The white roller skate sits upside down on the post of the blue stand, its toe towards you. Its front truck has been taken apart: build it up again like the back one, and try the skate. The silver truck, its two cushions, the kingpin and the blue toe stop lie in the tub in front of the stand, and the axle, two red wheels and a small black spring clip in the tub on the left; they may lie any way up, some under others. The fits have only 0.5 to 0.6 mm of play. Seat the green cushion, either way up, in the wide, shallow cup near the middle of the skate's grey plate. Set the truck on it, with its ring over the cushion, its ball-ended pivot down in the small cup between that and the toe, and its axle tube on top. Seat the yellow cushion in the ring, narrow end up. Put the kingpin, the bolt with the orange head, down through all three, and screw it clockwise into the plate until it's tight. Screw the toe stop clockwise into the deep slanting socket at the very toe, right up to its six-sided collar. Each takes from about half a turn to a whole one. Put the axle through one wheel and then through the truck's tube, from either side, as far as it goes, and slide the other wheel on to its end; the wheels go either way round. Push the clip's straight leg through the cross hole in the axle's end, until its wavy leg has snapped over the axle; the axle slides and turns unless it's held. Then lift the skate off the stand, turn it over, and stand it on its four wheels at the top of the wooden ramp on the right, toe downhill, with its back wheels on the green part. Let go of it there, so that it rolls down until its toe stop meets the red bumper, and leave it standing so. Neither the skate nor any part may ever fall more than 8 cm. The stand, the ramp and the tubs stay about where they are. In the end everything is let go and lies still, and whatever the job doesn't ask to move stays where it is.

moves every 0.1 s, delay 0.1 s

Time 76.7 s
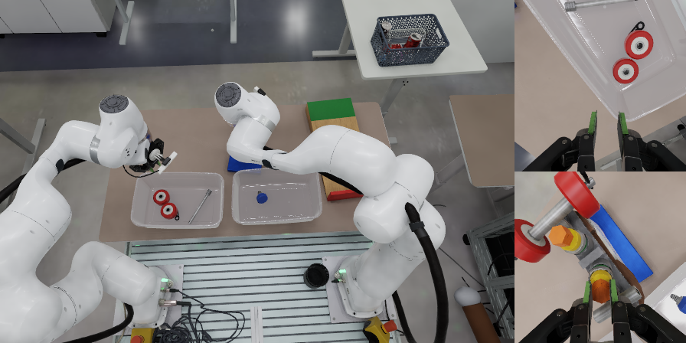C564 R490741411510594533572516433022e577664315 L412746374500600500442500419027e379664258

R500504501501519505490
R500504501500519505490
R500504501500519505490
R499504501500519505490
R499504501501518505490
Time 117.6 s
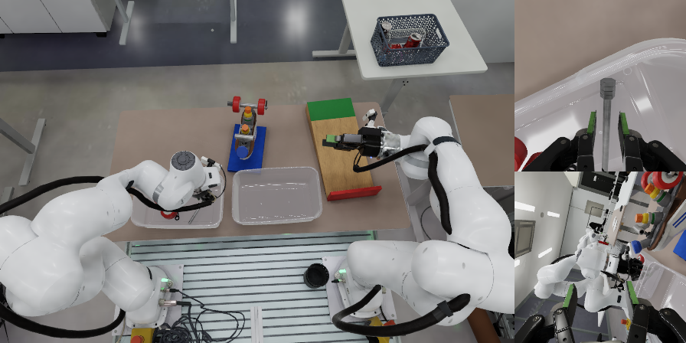C564 R554717385401500511503595532059e606661273 L448790359501600503588500452029e390658279

L499507501
L499507501
L499506501
L499503501
hold
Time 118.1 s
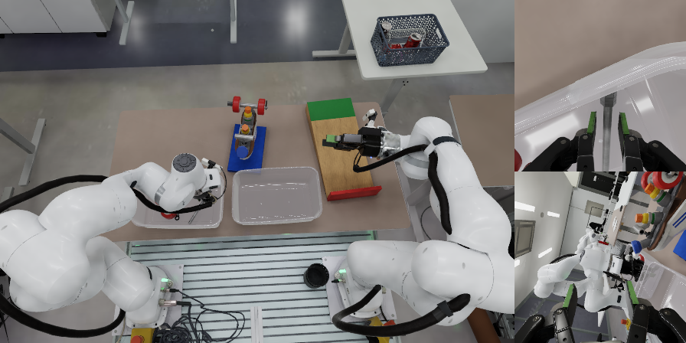C564 R554717385401500511503595532059e606661273 L448794359501600503588500452029e392658281

L499500500500499500471
L499500500500499500471
L499500500500500500475
L499501500500500500484
L499501499500500500490
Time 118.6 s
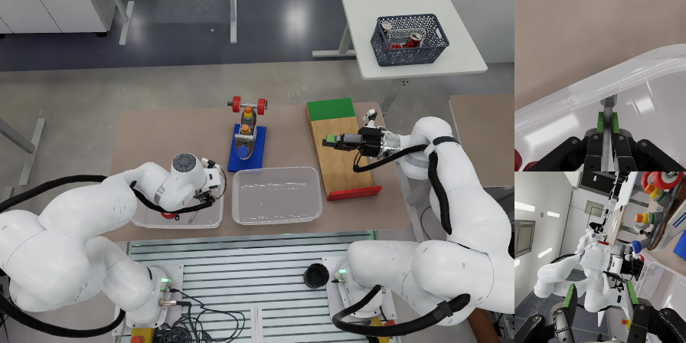C564 R554717385401500511503595532059e606661273 L448794360502600503588500453010e392658281

L499500499500500500490
R485500500500500500475 L500487499500501500490
R470501500500500500475 L500474500500502501490
R461501501500500500479 L501465500
R464500501500501500489 L501464500501506501490
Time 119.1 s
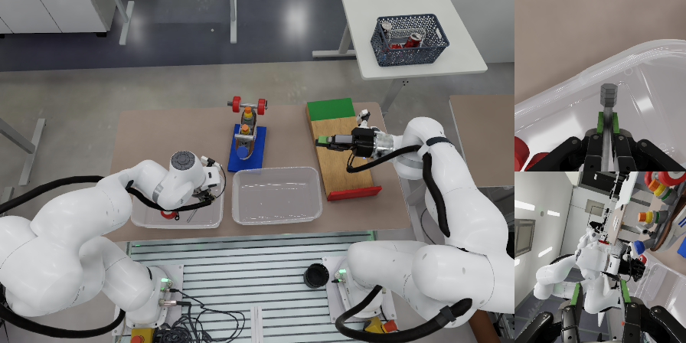C564 R546717384401500510503595532041e606661272 L448788360501600504587501452010e389659277

R466499501 L503466500503511501490
R464501501 L503465501503512502490
R464501503 L505465501503511502490
R465500504 L509467503503511502490
R465500504 L511469503503511502490
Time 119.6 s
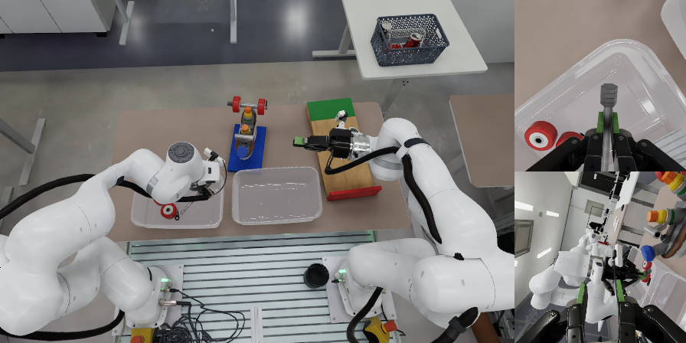C564 R528717383401500511503595532034e606661270 L450771361499600508577506436010e381661269

R479500504 L514470505503512502490
R494501503 L520470508503513502490
R503500503 L520474507502511502490
L522477508502511503490
L525478511503512502490
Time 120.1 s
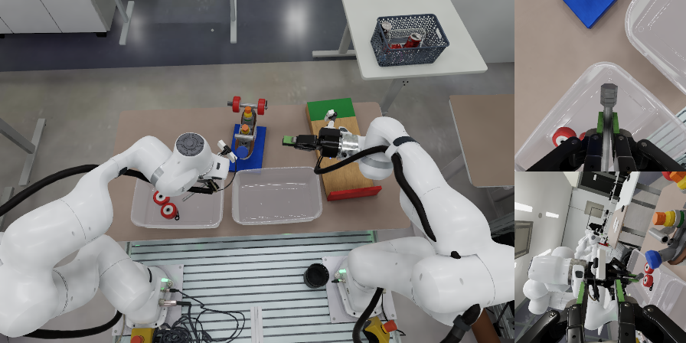C564 R522717384401500512503595532034e606661272 L458757364498599514561512422010e381661270

L526477510503511502490
L525478510502511502490
L526478511503512502490
L528478511503511502490
L528478510503511502490
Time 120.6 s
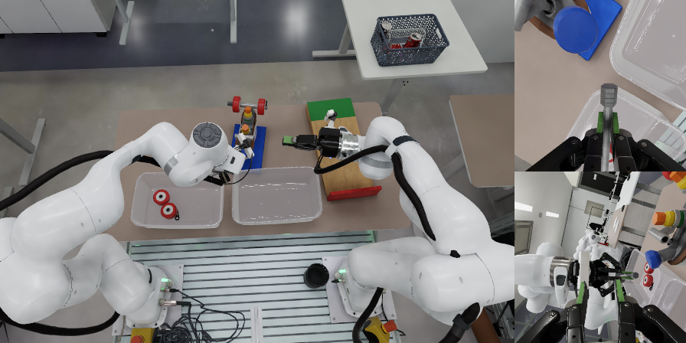C564 R522717384401500511503595532034e606661273 L470746370498598520543519412010e386659276

L528477510502512502490
L527478510502511502490
L527478510502511503490
L529477511503512502490
L527477510503511502490
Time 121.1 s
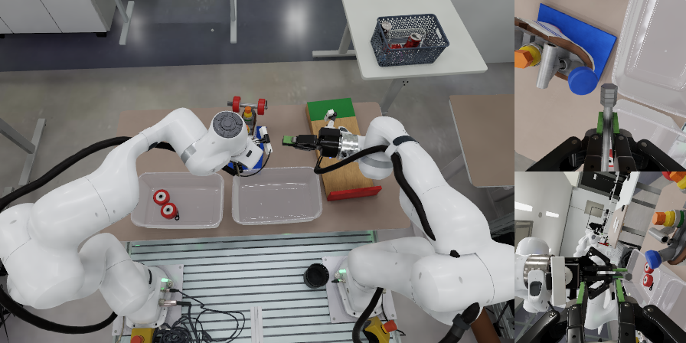C564 R521717384401500511503595532034e606661273 L484736377499597525523525406010e393658282

L527478510503511502490
L527478510503512502490
L526479510502511502490
L516486506501506501490
L514489503501505501490
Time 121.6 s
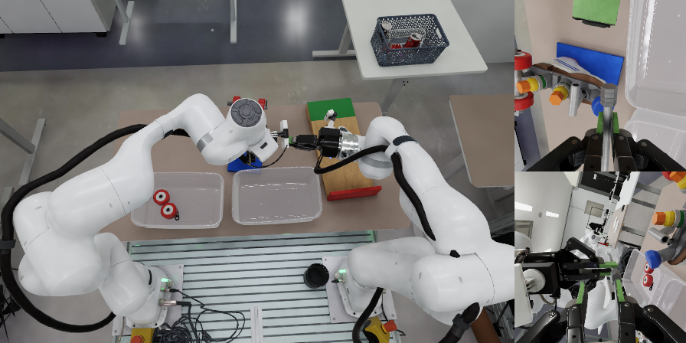C564 R521717384401500511503595532034e606661273 L496726383502595530503530405010e401658288

L513489503501506501490
L514488504501505501490
L511490504501504501490
L510492502501504500490
L508493501501503500490
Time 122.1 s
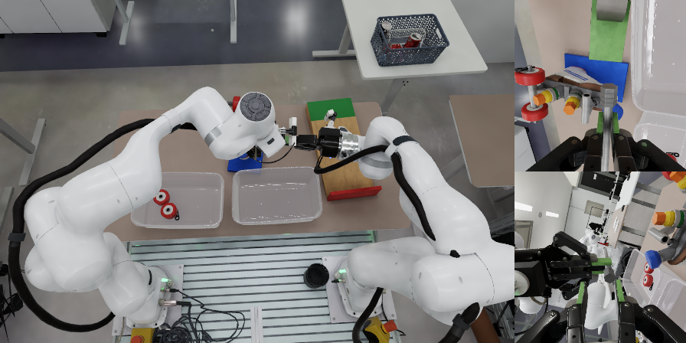C564 R521717384401500511503595532034e605661273 L502722385503595532495532405010e405658291

L508494501501503500490
L508494501
L508493501500503500490
L506494501
L504496500
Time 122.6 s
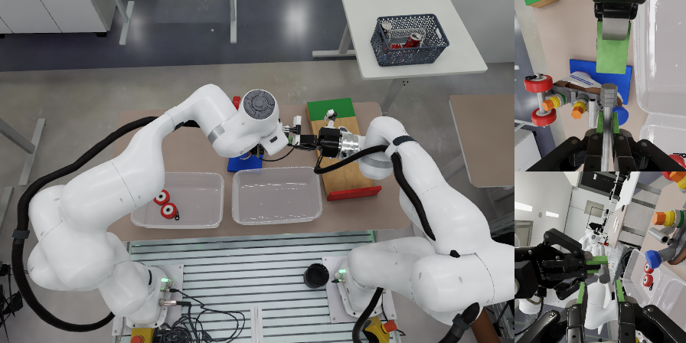C564 R521717384401500511503595532034e605661273 L504719386504594533491533406010e406659292

L503498499
L502498498
L502498498
L502498498
L502498498
L501498499
hold
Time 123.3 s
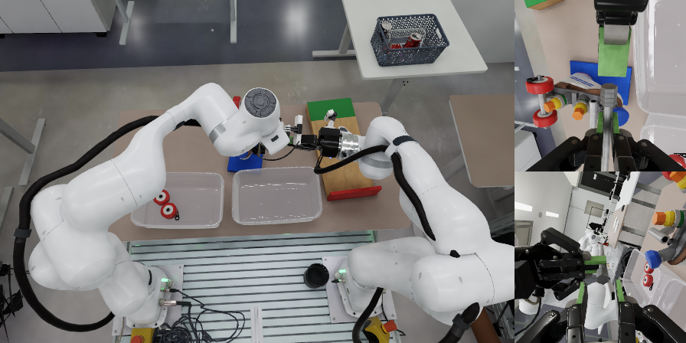C564 R521717384401500511503595532034e605661273 L505719386504595532490533406010e407659292

hold
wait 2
R493500501503500500500
R487501502505500500500
R485502503504500499500
R491502503503500499500
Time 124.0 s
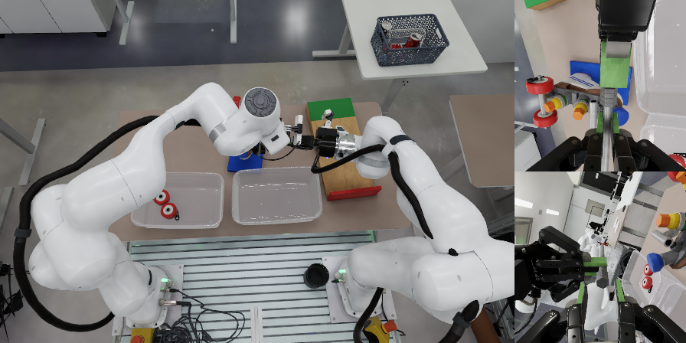C564 R518718384401499511503593536034e605660274 L505719386504595532490533406010e407659292

R494499502
R494500501
R492501501
R492500502
R492500502
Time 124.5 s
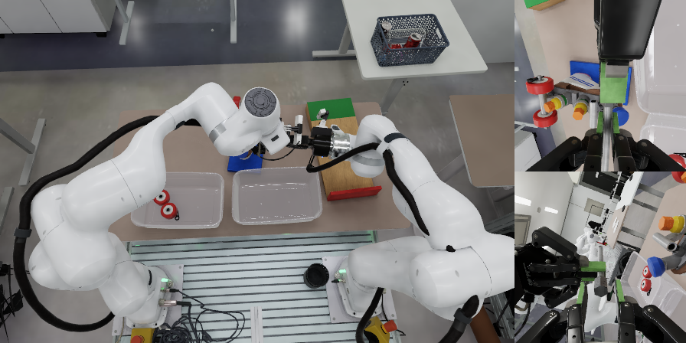C564 R515718385401500510504593538034e604660276 L505719386504595532490533406010e407659292

R494500502
R497501501
hold
R500500500500501500466
R500500500500501500466
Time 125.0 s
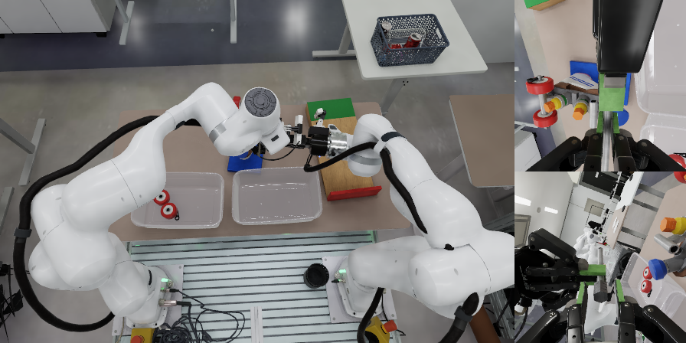C564 R513718385401500511504593538033e604660277 L505719386504595532490533406010e407659292

R500500500500500500469
R500500499500500500480
R500500500500500500484
R500500500500500500484
R500500500500500500484 L500500500501500500516
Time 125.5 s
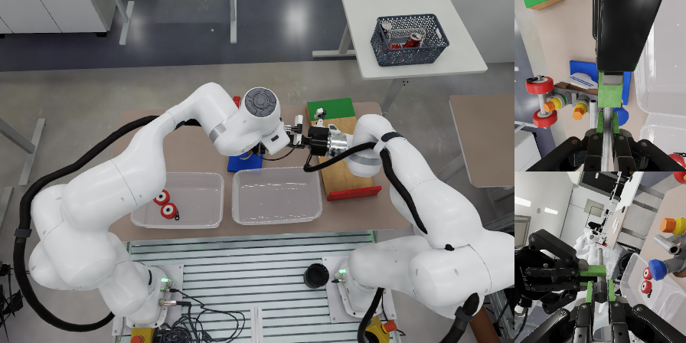C564 R513718385401499511504593538017e604660277 L505719386504595532490532406010e407659292

R501500499 L500500500501500500516
R500501500 L500500500501500500516
R500499500 L499501500500500501507
L497487494
L496473487
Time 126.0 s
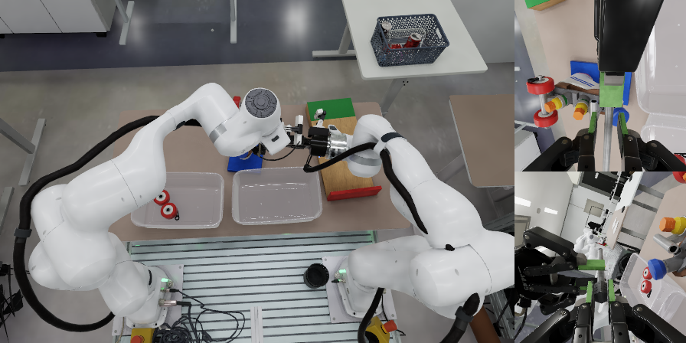C564 R513718385401500511504593538017e604660277 L505718386504594533490533406026e406659292

L495470486
L487492482500500500540
L482513480499500500540
L477518474500500499540
L476514475500500499531
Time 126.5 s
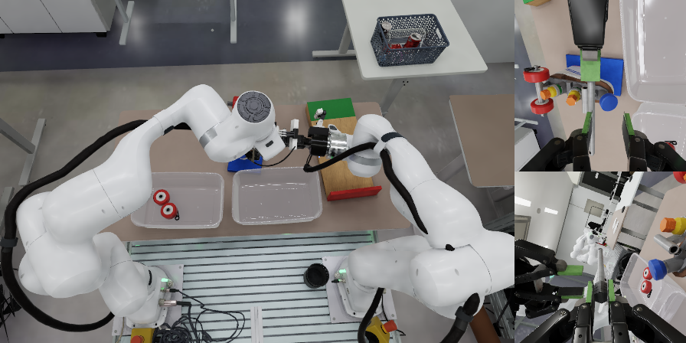C564 R513718385401499511504593538017e604660277 L500713377503595532490533406043e400658286

L476517478500500500522
L477520480500500500513
L486513487501500499505
L484512487501501500500
L480516487500502501500
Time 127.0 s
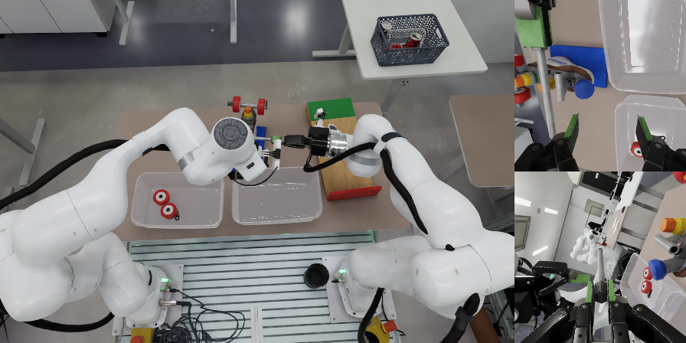C564 R513718385401499511504593538017e604660277 L489720367504594533490533406069e387659277

L474522483499502501500
L483513489
L483513493499504500500
L479517494498506501500
L470524492497506501500
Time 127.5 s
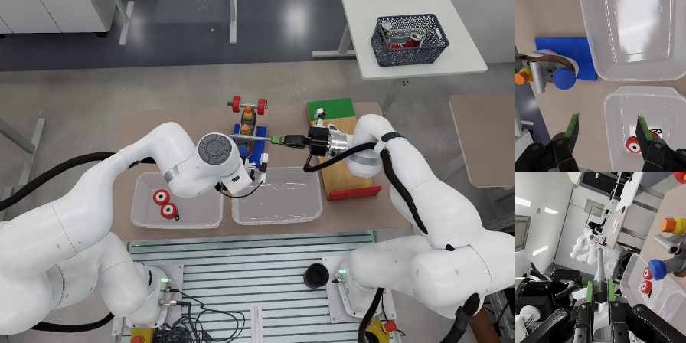C564 R513718385401499511504593538017e604660277 L481727361503595532486532406069e380661272

L481514494499504500500
L484514497498505500500
L480518500497507502500
L469524500496508502500
L481513499499506500500
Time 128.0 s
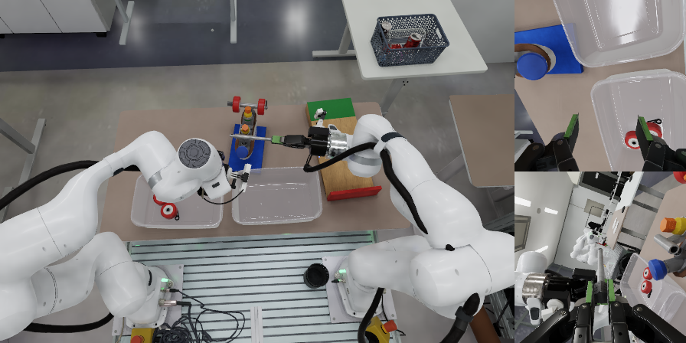C564 R513718385401499511504593538017e604660277 L467738359503596526474526407069e370664268

L483513500499506501500
L479518502498508502500
L470524503496508502500
L481514501498505500500
L482513501498506501500
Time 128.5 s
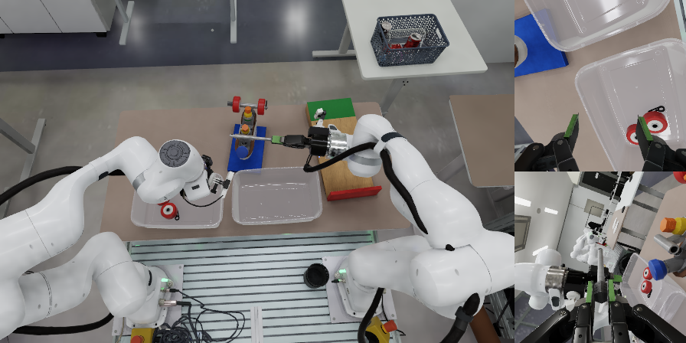C564 R513718385401499511504593538017e604660277 L455747359504598521463521410069e363668266

L478517502498508502500
L469523503497509502500
L481514502499506501500
L482514502498505501500
L478518503497507502500
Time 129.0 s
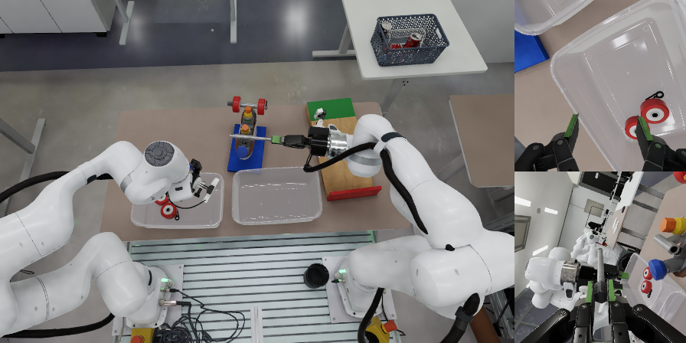C564 R513718385401499511504593538017e604660277 L444754359504598518452517414069e357671264

L470524503496509502500
L481513502499506501500
L483513502499505502500
L478517503498507502500
L469524503496509502500
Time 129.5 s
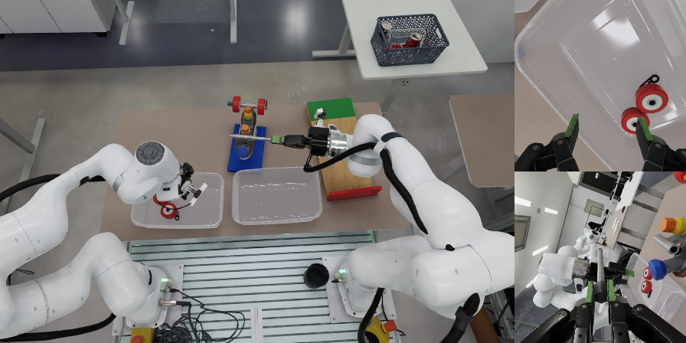C564 R513718385401499511504593538017e604660277 L433763360501599512441511420069e354673263

L481515503498506501500
L482514502498505501500
L478517503498507502500
L471522503497508502500
L481515503499506501500e494504502
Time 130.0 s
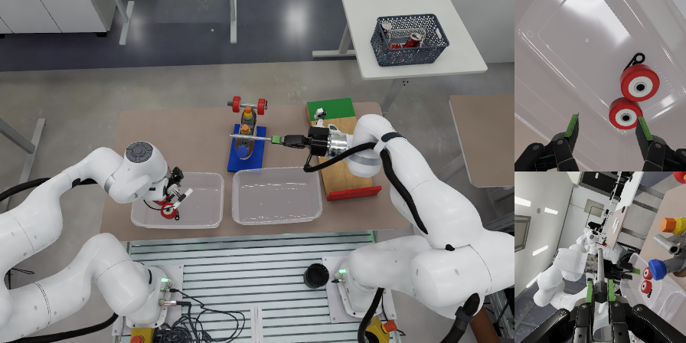C564 R513718385401499511504593538017e604660277 L420773361499600507431505428069e353675262

L487512502499505501500e494503504
L487511502498505501500
L486511501498504501500
L488509502499503501500
L492507501499503501500
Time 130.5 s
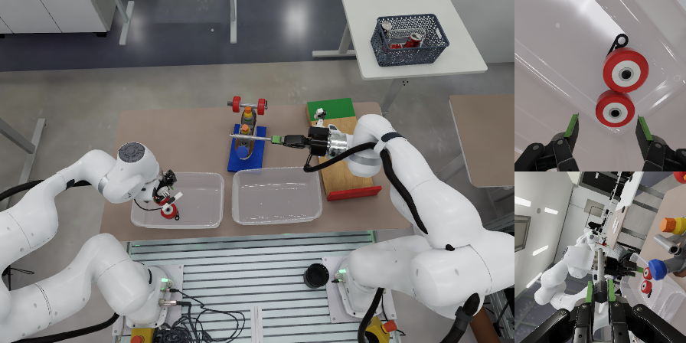C564 R513718385401499511504593538017e604660277 L412778361498600504425502434069e351676262

L493507501
L494505502499502501500
L494505502e496502503
L494505502500502500500e495503504
L494505501500502500500
